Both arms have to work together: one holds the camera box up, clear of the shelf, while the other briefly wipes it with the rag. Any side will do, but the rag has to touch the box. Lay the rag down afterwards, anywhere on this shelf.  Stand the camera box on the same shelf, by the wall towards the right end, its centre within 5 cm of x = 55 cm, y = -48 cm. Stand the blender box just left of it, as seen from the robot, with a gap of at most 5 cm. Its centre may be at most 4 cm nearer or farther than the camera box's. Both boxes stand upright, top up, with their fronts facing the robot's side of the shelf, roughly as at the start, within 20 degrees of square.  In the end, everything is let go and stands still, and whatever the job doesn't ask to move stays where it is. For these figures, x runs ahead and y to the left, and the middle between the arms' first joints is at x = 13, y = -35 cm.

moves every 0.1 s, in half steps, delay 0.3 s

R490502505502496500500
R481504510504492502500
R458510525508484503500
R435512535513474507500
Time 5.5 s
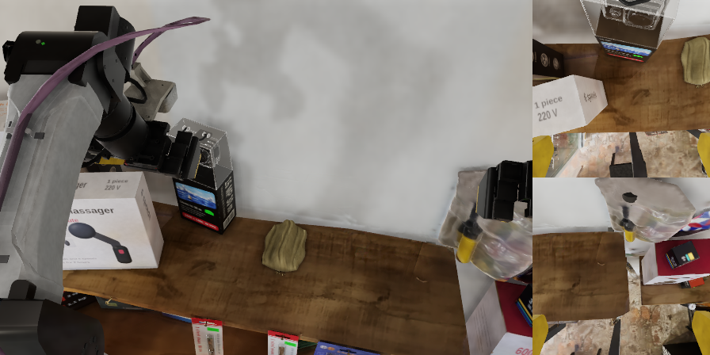C546 R582603335511586550598500478094 L458609361510590542597500477094

R443504530515478506500
R439500535517478508500
R436498539519476508500
R424504544519472510500
R417506547521468512489
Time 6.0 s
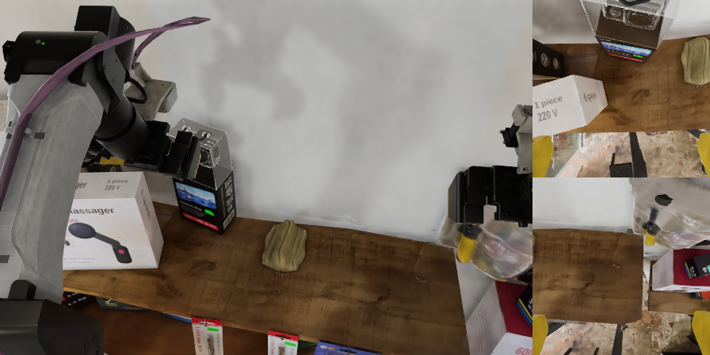C546 R574607340503585553600503490094 L458609361510590542597500477094

R419504549523468512489
R421500549523470512493
R419496549523468512491
R415496551523468512491
R417500549523468512495
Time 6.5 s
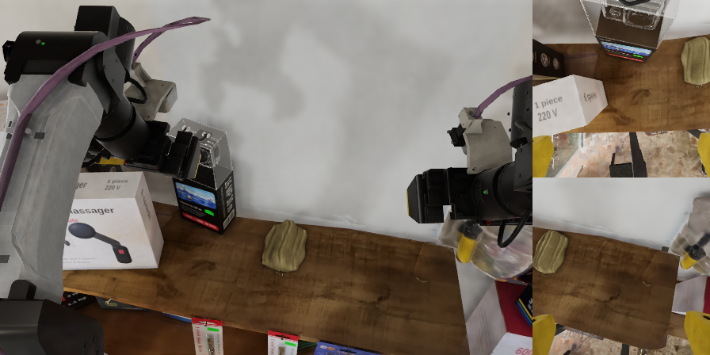C546 R559613348488580558599507511084 L458609361510590542597500477094

R415506551521466512500
R415510553519466512500
R415508553519466512500
R413508552521464512500
R413506550521464512500
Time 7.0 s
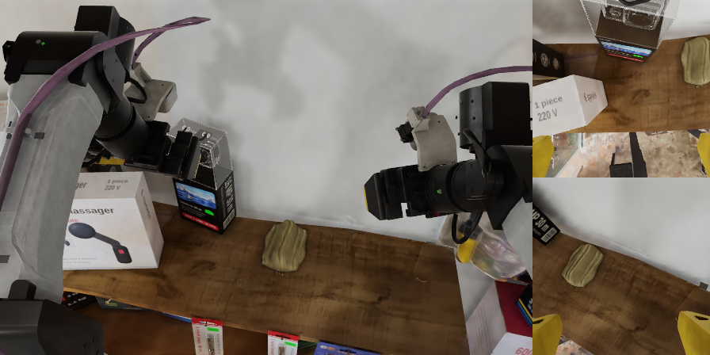C546 R544615356471573562594510531076 L458609361510590542597500477094

R413506548521464512500
R411506548521462512500
R409508548523462512500
R410508546523462510500
R408508544523462512500
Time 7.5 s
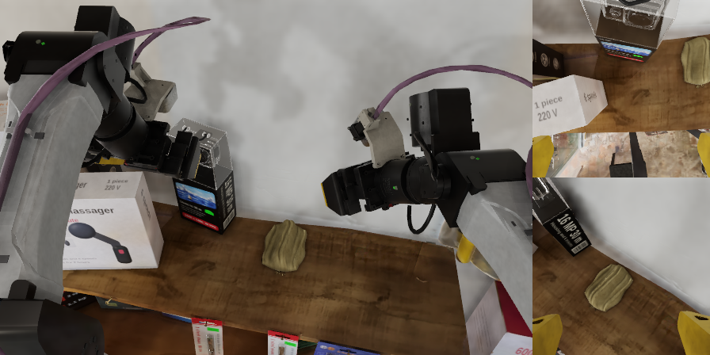C546 R528620364455566560585512551076 L458609361510590542597500477094

R408506542523462512500
R410506542521462512500
R408506540523462512500
R410502542524462514500
R414490542526464515500
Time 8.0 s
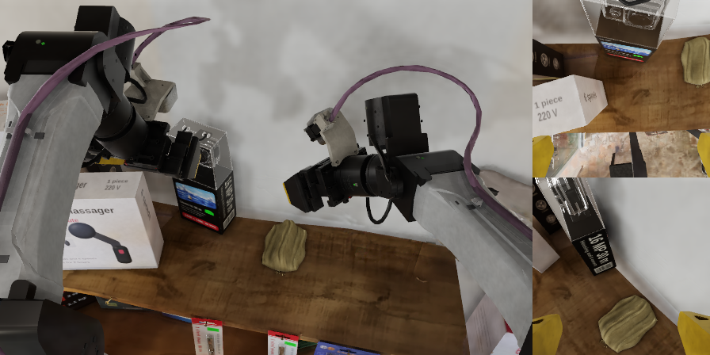C546 R512625372440558555572510569076 L458609361510590542597500477094

R433474533526472513500
R441470529524476514500
R448470526521478512500
R448474526519478512500
R454482521517480508500
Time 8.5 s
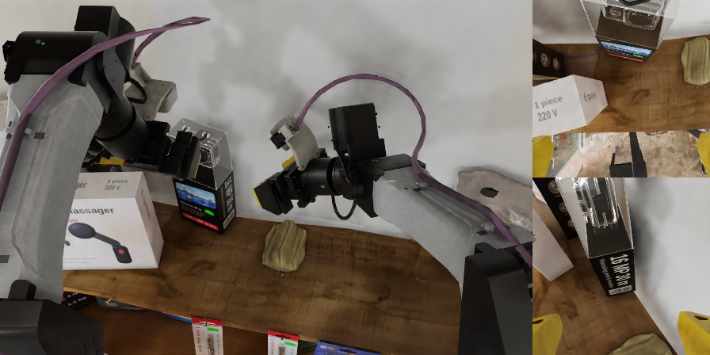C546 R500631377429552548560508580076 L458609361510590542597500477094

R461484514513484509500
R465482514513486507500
R473478511511488507500
R473480513511488507500
R473482511511488507500
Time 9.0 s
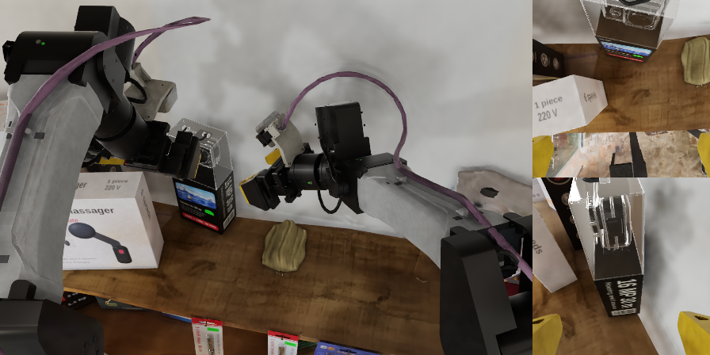C546 R493632381423546545552505585076 L458609361510590542597500477094

R471486511509486507500
R473488509509488505500
R477484509507490505500
R483482506507492505500
R484480504507492505500
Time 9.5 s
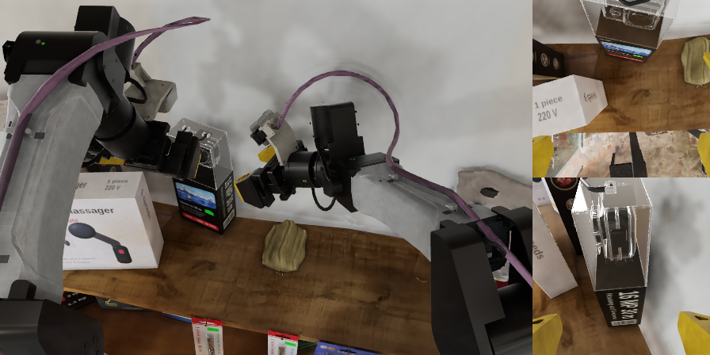C546 R491632383421544543549503587076 L458609361510590542597500477094

R486482504507492505500
R486484504506494503500
R486486504504494504500
R488488503504494504500
R492492503
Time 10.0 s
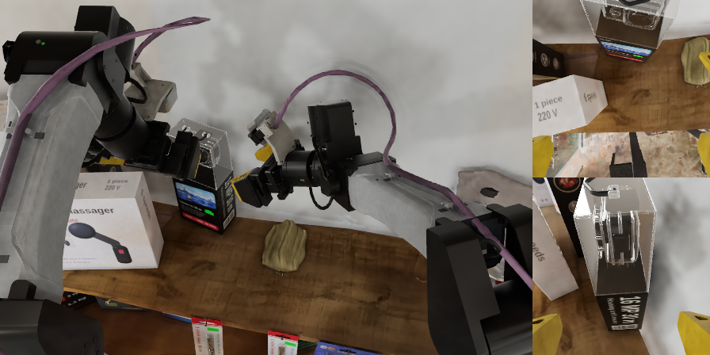C546 R490631383420543542548503588076 L458609361510590542597500477094

hold
hold
hold
hold
R496498504
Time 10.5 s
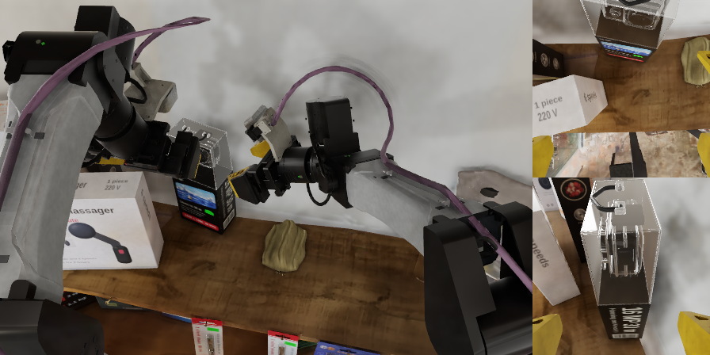C546 R488630383418540541545502589076 L458609361510590542597500477094

R491498509
R474496517498502498500
R460498524
R447502530494506497500
R443508534492510497500
R447516534490512497500
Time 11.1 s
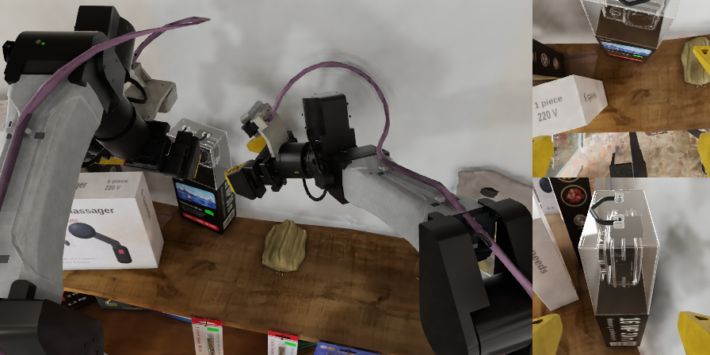C546 R484627386417538540543499590076 L458609361510590542597500477094

R455518531490512497500
R469520528489510495493
R480520522489510495493
R492518517489510495495
R497518510489510495500
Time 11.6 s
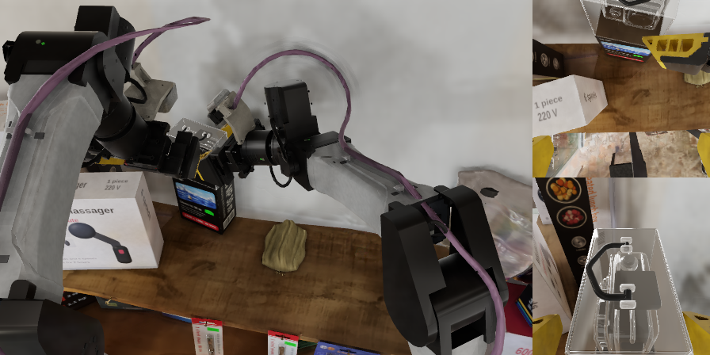C546 R471627391417538540543499590073 L458609361510590542597500477094

R503518506491508495460
R504516504492508497460
R506518503492508497460
R506516503492508497460
R504516502494506497460
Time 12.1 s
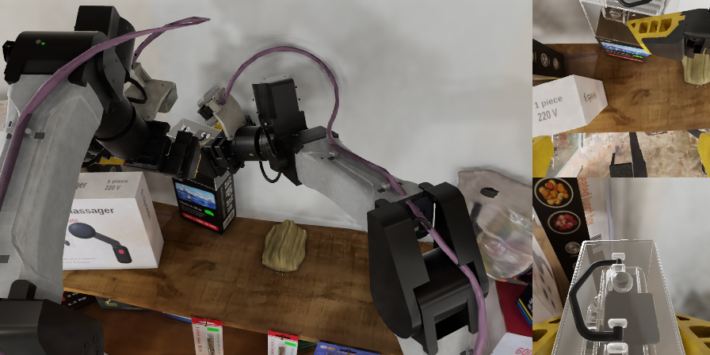C546 R469627393417539541544500590056 L458609361510590542597500477094

R504510502494506497490
R502502500494504497490
R496480496494504497490
R493460495494502497490
R497434488496500498490
R498408482
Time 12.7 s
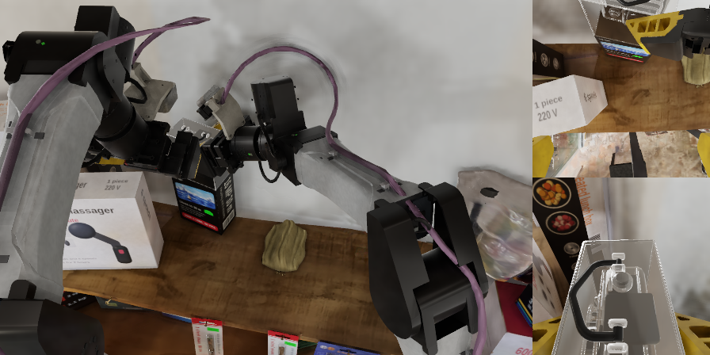C546 R469627394418540542546500589056 L458609361510590542597500477094

R519394472505496506490 L504500498504500500500
R535380466511494509490 L508502497508500499500
R533384470517494512490 L508500497508500499500
R552376460520492514490 L517498494514500496500
R569370454524490516490 L529496493520500496500
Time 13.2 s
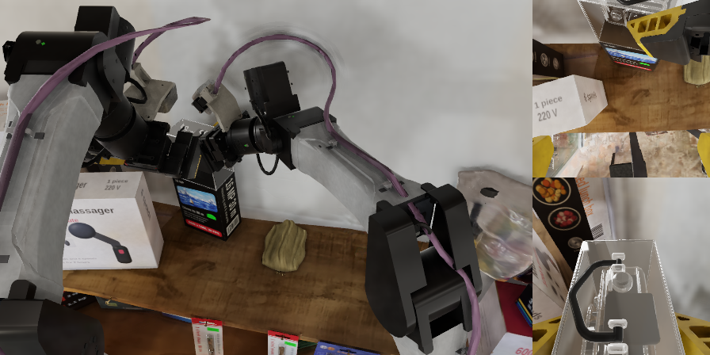C546 R469625392422549539547506588056 L458609361510590542597500477094

R556372460526490517490 L524498495518500496500
R556366462530488517490 L524494497520498496500
R558370460532486519490 L532500497522496496500
R569378452530484519490 L549512487522498496500
R581382449528486517490 L556514480521500494500
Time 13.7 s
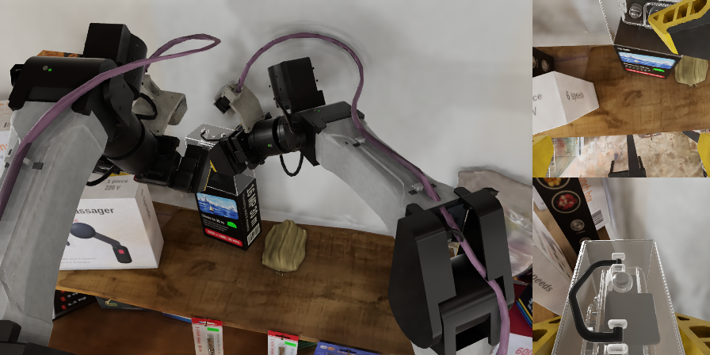C546 R481622388424552538550510586056 L462611358513587547597499476094

R556382460530486517490 L536502494520494496500
R554386462532484517490 L534512502514492496500
R556394458532482517490 L541526506508490499500
R569402450528482515490 L554542498502494500500
R552406456528484515490 L534526500504492500500
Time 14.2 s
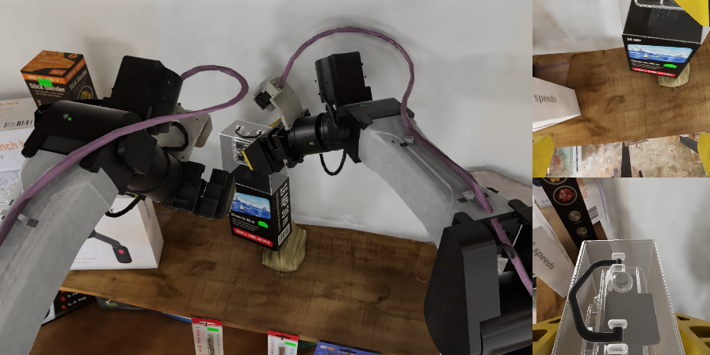C546 R495619385424552539551510585056 L472614353517583553596499471094

R554404458530486515490 L529528511504488500500
R556406456530484515490 L534538520502488500500
R565410451528482515490 L549556523498490500500
R545412455528482515490 L536544520498492500500
R549416454528484513490 L535542526500490500500
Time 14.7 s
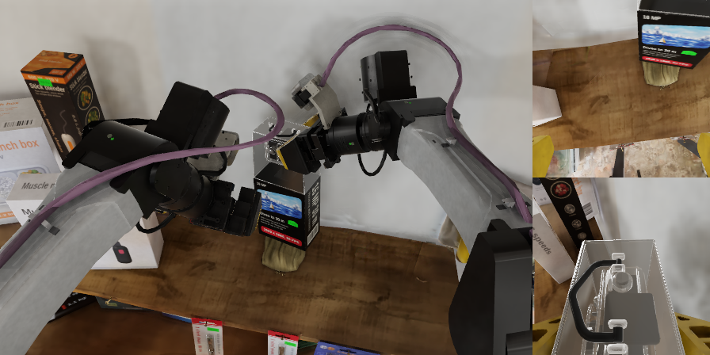C546 R510617382424551540551509586056 L481623351516585551596500471094

R551420450528484513490 L538542532502490500500
R560420443526482513490 L550558535500492500500
R543420449526484513490 L537548530500494500500
R547422451526486513490 L538544532500494500500
R545420451528486513490 L542542536502494500500
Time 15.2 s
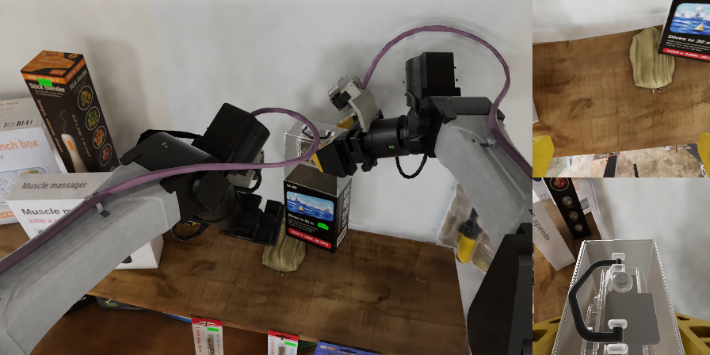C546 R524616379423550541551509585056 L490634354514588546596500472094

R548420446528486515490 L548552537500494500500
R537416452528488515490 L537544530
R529416457530488513490 L529536527502494500500
R516416458530486513490 L525528523502494500500
R510414459528486515490 L525528523
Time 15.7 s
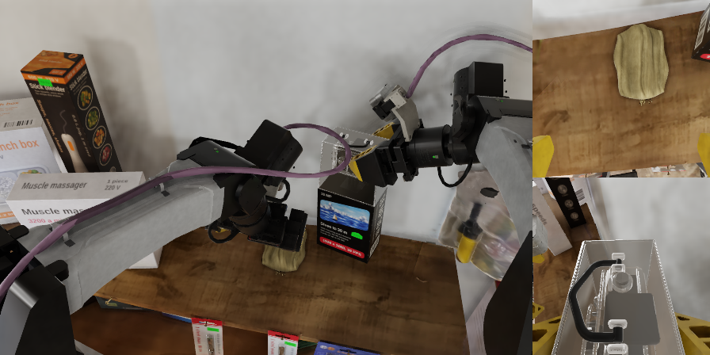C546 R539617376425551543554510583056 L498645359512590541596500473094

R506412463528486515490 L522526520
R506412467528490515490 L520518518502496502500
R501414472530490515490 L516512516
R491416475528488517490 L512508515
R491418473528488517490 L512504517
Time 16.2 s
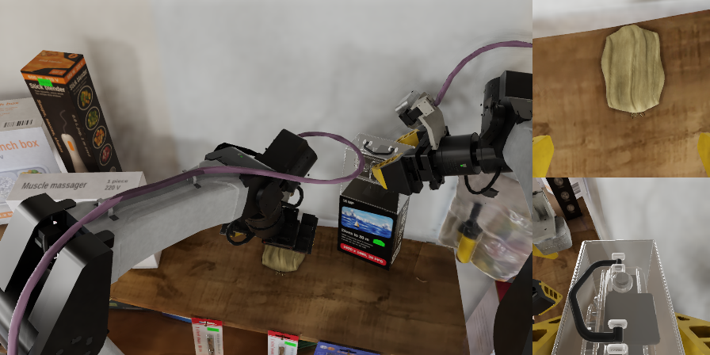C546 R546618373426551543555509583056 L502651361511591540597499474094

R491418473526488517490 L514502517
R495420472526490515490 L514504517
R495420474526490515490 L514504517504498500500
R489420477526490515490 L510500515
R486418479526490515490 L507496513
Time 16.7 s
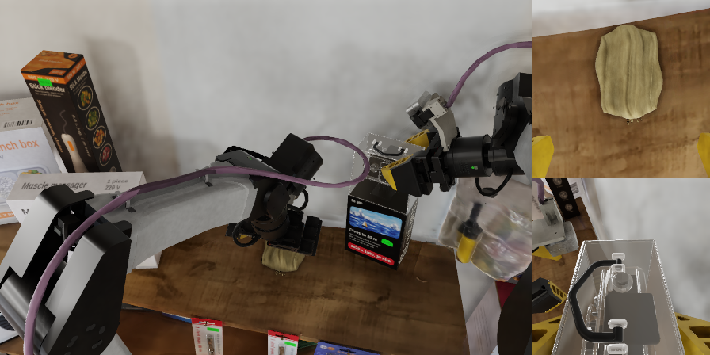C546 R549618372426551544555508583056 L504654362511591539597500474094

R482418480526490517490 L507494511
R480418480526490517490 L507492511
R480418480526490517490 L507492511
R482418482526490515490 L505492511
R482422482524490516490 L505494510
R482434486520490514490 L503496506
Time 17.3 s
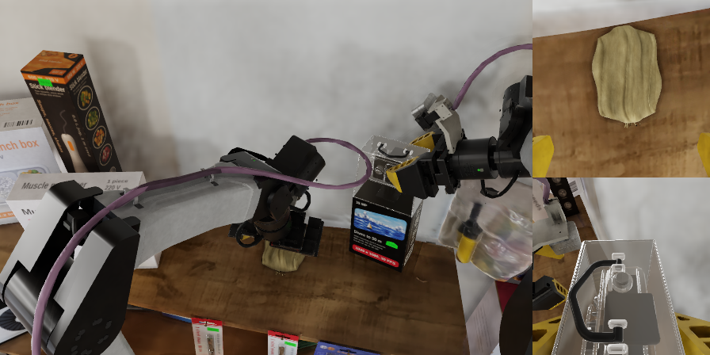C546 R550617372426550544555507583056 L505654363511592539597500474094

R483454490513490513490
R485478494505492511490
R492496497501496510490
R496504498499498506490
R498506500
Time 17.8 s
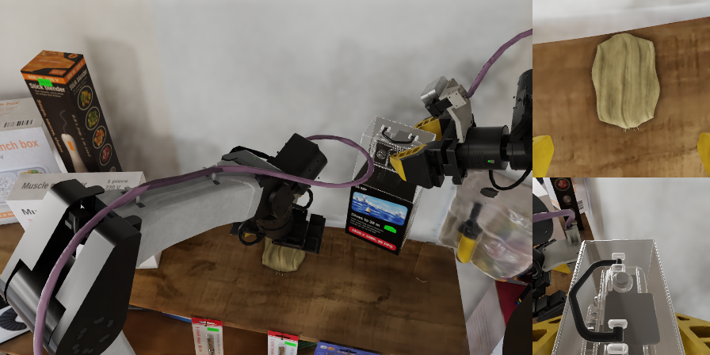C546 R549607370423543547552500585056 L505654364511591541597500475094

R500510502
R500510502
R500512502
R500510502
R500506502
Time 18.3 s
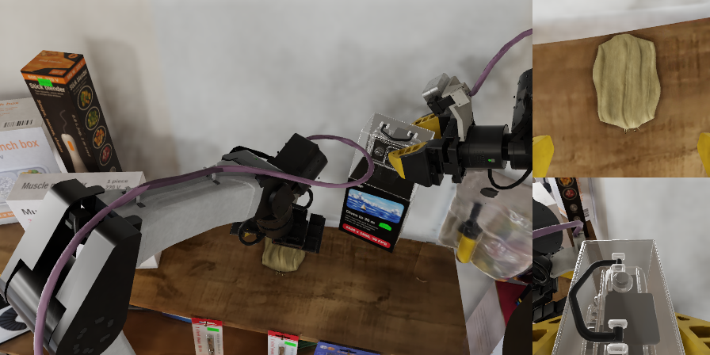C546 R548606369421540546551501586056 L505654364510591541597500475094

hold
hold
hold
hold
hold
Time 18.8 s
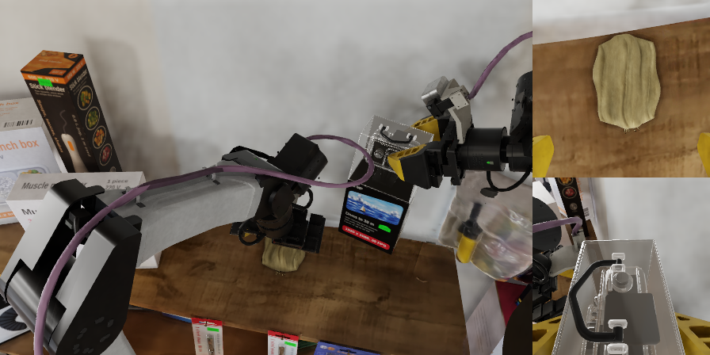C546 R548607369421540546551501586056 L505654364510591541597500475094

L502506504
L503514506
L505534513
L506550519
L507574523
L505590524498502502500
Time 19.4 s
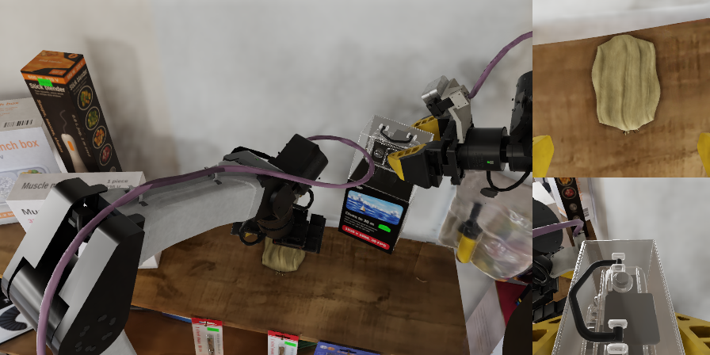C546 R548607369421540546551502586056 L506655365511591541597500475094

L504590522
L503580524
L500560520
L498548516
L495536509
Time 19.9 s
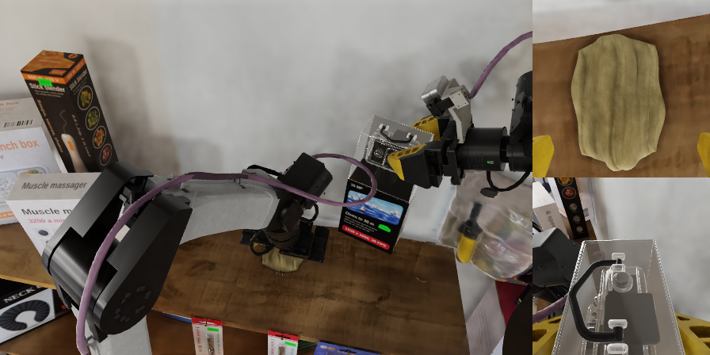C546 R548607369421540546551502586056 L509668368510591540597501475094

L492528505
L488522499
L485520496
L485520494
L485520492494502503500
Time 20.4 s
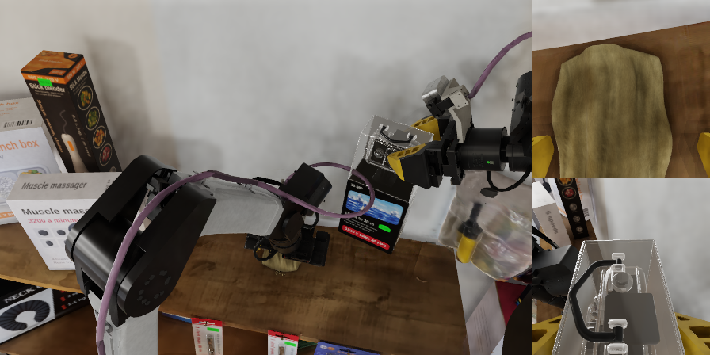C546 R548607369421540546551502586056 L510674372511590542597500475094

L483520490494502503460
L483520490494502503460
L487516489494502503460
L495514487494504501460
L492516485492502503460
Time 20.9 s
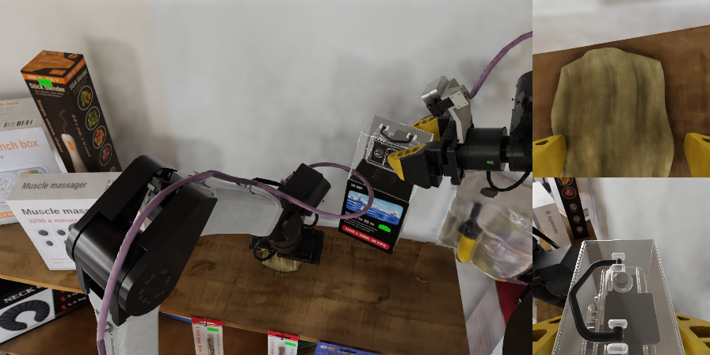C546 R548607369421540546551502586056 L509675373511589543597500475057

L490518485490502505472
L490518483490502505483
L490518483490502505485
L490518483490502505485
L492518483490502505485
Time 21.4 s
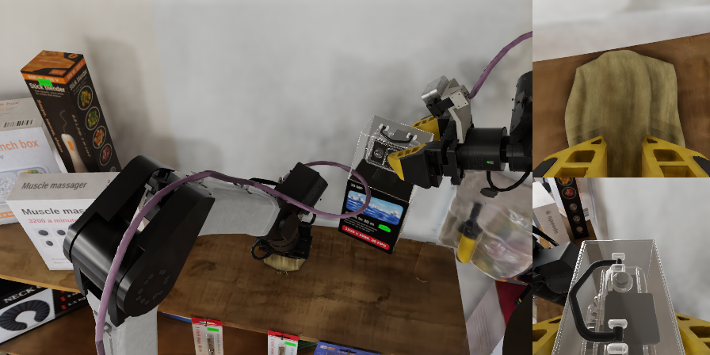C546 R548607369421540546551502586056 L509674373512589544597500474016

L492510485492502505490
L493500487492500503490
L495480476496502502490
L498462466500504500490
L504448441508510497490
L510436426517512492490
L522432439523512489490
L539428453532512482490
L553422468542510477490
L561418473549508473490
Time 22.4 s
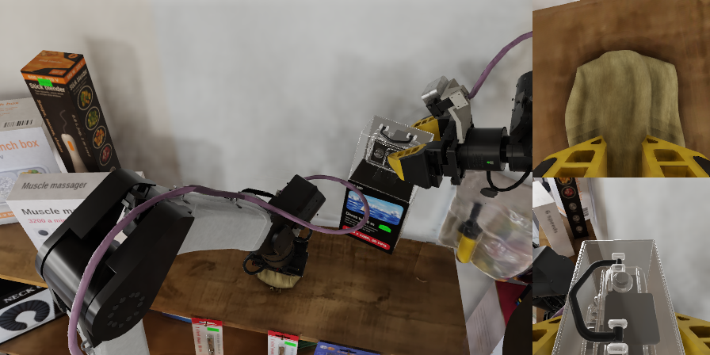C546 R548607369421540546551501586056 L507673358513591539594501466017

L581408487555506466490
L593404504556504462490
L596404512556502460490
L579406526546496463490
L574406532542492463490
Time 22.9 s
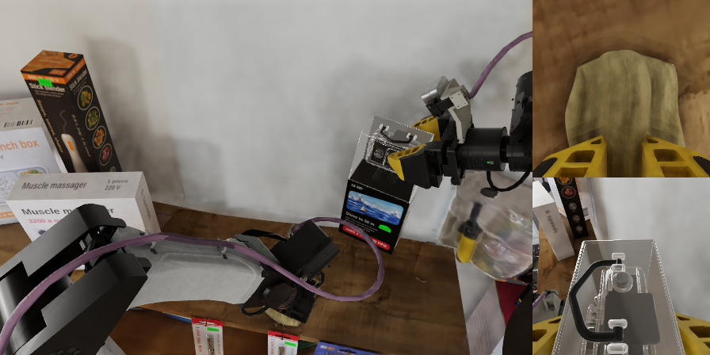C546 R548607369421540546551501586056 L513672344521586546588504452017

L572404536540492461490
L576408532538494464490
L573412528536494464490
L568418529533494466490
L562418530531492467490
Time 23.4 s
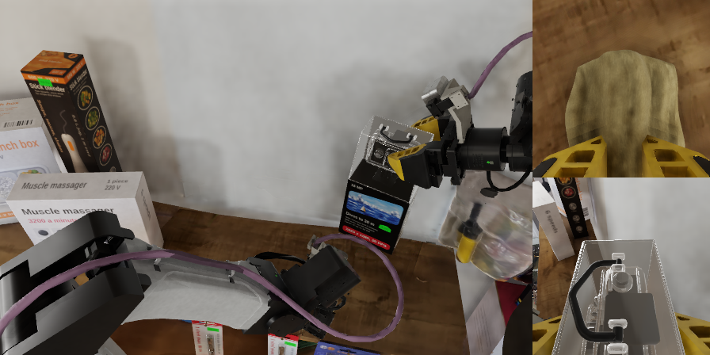C546 R548607369421540546551501586056 L521669342529578555585505447017

L560416530529492467490
L560416530529494467490
L561416528529494467490
L559416528527494467490
L553416528525492467490
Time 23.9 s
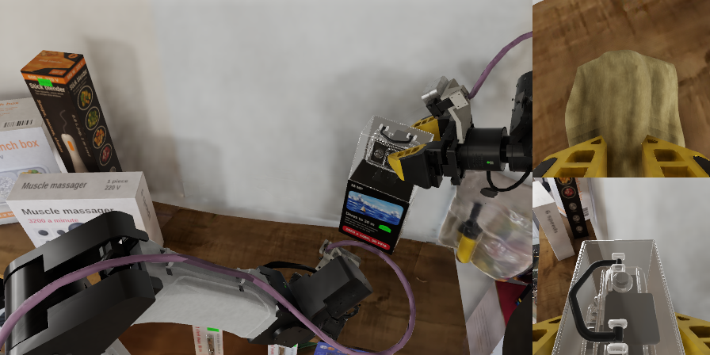C546 R548607369421540546551502586056 L525669341532575558584506446017

L550416531523492469490
L547416529523492469490
L547416529523492469490
L547416529523492469490
L547416529523492469490
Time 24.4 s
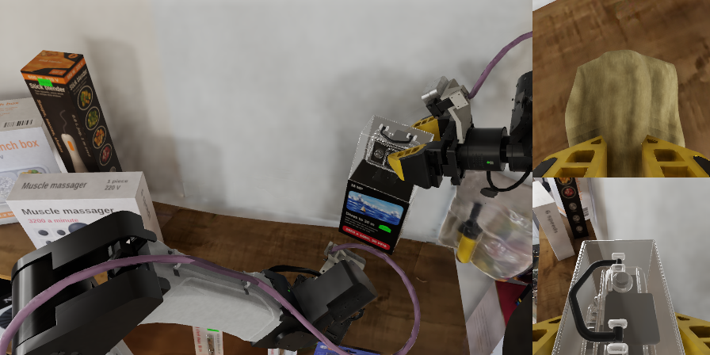C546 R548607369421540546551502586056 L527669341533573560584506446017

L543422527519492472490
L532438521516494476490
L517458512510496483490
L507476505505498489490
L502490502501500494490
hold
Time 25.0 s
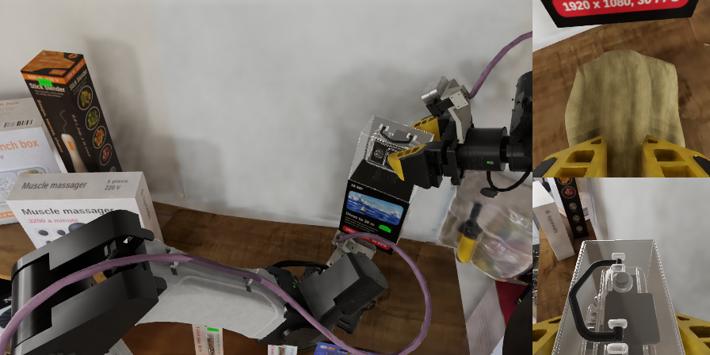C546 R548607369421540546551502586056 L532660345539563567586503448017

L498506498
L498508496
L496508496
L496508496
L496508496
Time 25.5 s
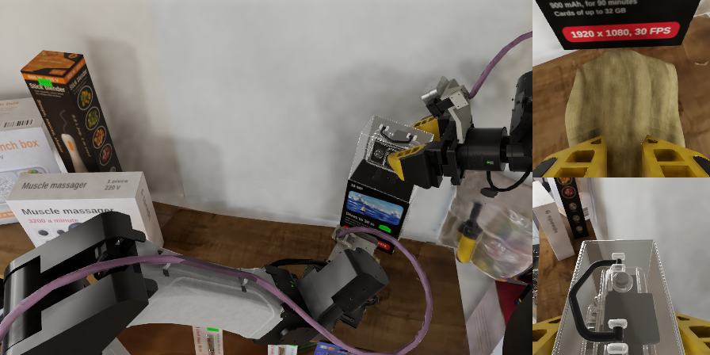C546 R548607369421540546551502586056 L533658345540561568586501449017

L496508498
L498508498
L498506498
L500504498
hold
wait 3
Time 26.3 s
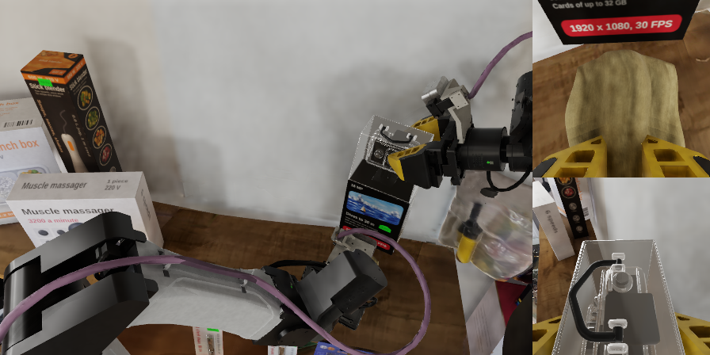C546 R548607369421540546551502586056 L533659345540562568586501448017

L504486522
L507472544
L516464557
L529462559
L526458535500504504490
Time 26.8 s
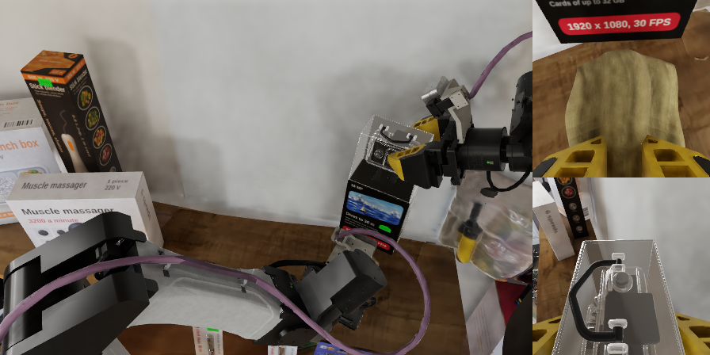C546 R548607369421540546551502586056 L533658346541562567586500448017

L514454517497506508490
L507438507499504508490
L503420508
L501406508
L501402508
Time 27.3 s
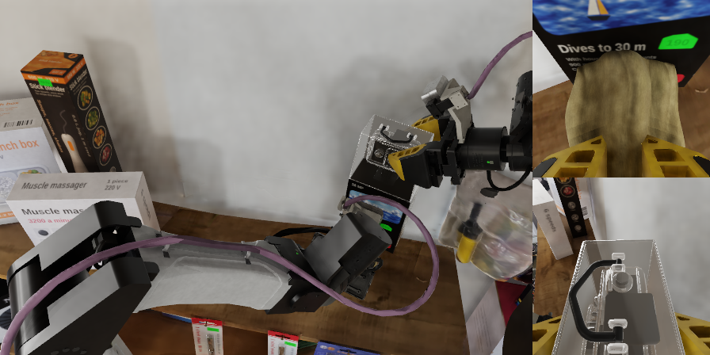C546 R548607370421540547551500586056 L536650353541562567585500448017

L489422489
L477444472
L472494469
L477540472
R500496504 L478576480499496506490
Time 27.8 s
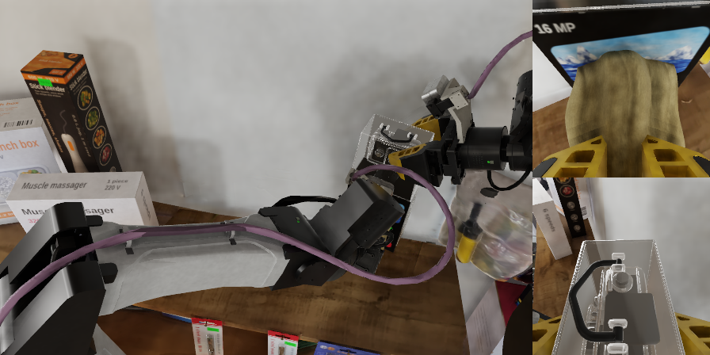C546 R548607370421540547551500586056 L536637352542562566585499447017

R503496506 L489588495501494506490
R503496506506498497490 L503576506504494498490
R503496506506498497490 L513566513506494495490
R501496506 L518552522506496495490
R501496506 L526532531505496493490
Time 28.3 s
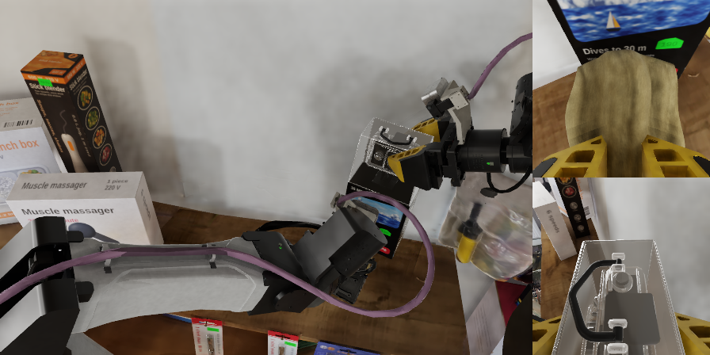C546 R548608369421541546552504586056 L531647347540564565585501447016

R501496506 L531504543505496493490
R503496506 L531490547506498495490
R503496506 L526460539
R500496504 L525430529506500495490
L518416516
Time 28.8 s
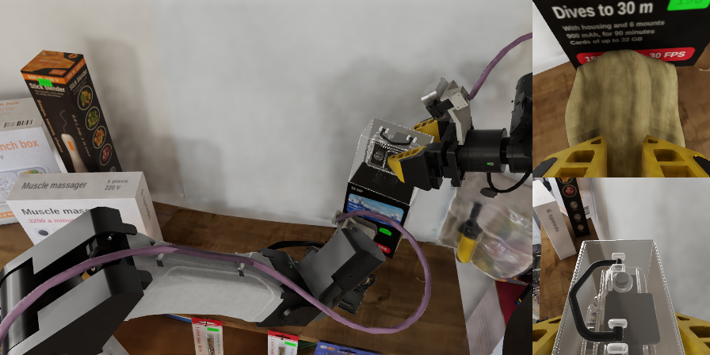C546 R548608369421541546551503586056 L533656350539564566586501448017

L507414509
R500502496 L499410506
R499504494494502503490 L496410504
R499504494494502503490 L485430488
R497504494494502503490 L474448469
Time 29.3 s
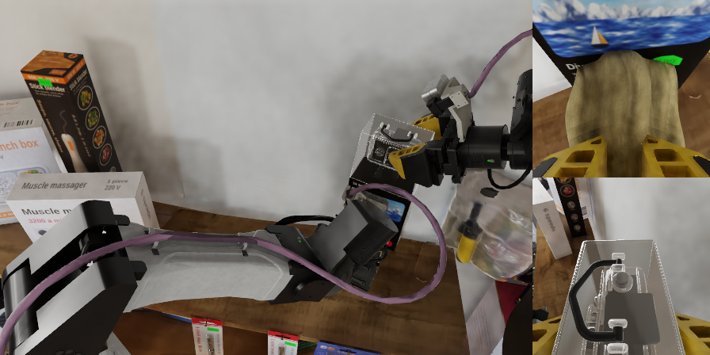C546 R548607370421540547551499586056 L537643353541562567585499448017

R497504494494500503490 L472500465
R500502496 L475544471501498506490
L478578480499496508490
L487588495499496506490
L503576506
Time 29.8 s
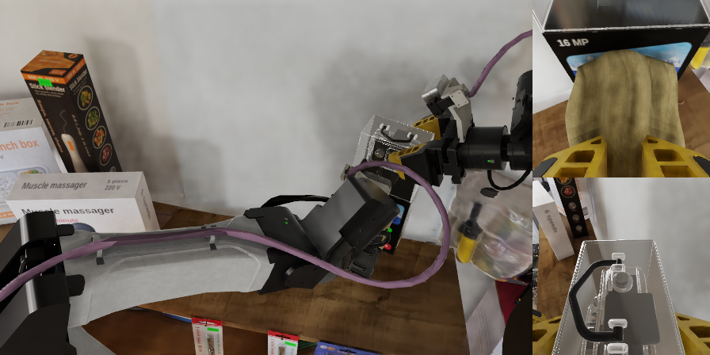C546 R548607369421541546551503586056 L534635349543561567585498447017

L513568513506496495490
L518554522506496495490
L526534533506496495490
L531504543507496493490
L533488549506498495490
